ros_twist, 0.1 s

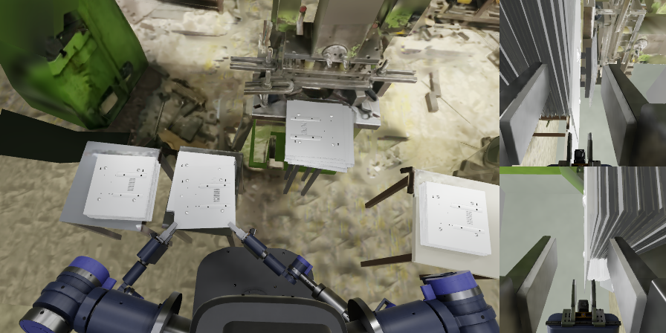R 288 112 109, 63 78 0, 0 0 -100, 30. L 280 345 106, 81 -58 0, 0 -1 100, 30. Camera 71 50 1347, 36 0 -93, 3 -100 2

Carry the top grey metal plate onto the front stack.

right_twist: {linear: {x: 0.006, y: 0.008, z: -0.006}, angular: {x: 0.00, y: 0.00, z: 0.00}}
right_gripper: {position: 0.031}
left_twist: {linear: {x: 0.001, y: -0.011, z: -0.009}, angular: {x: 0.00, y: 0.00, z: 0.00}}
left_gripper: {position: 0.031}
